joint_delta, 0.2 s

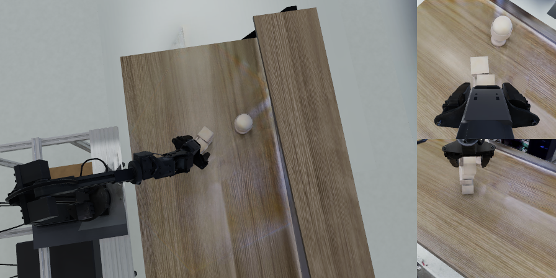R joints 7 -9 41 31 33 -54, 290 80 100, 42 30 -86, 61 -79 2, 50. Camera 293 -71 1045, 3 18 -98, 99 -15 0

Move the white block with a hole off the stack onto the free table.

R509530503519471482500
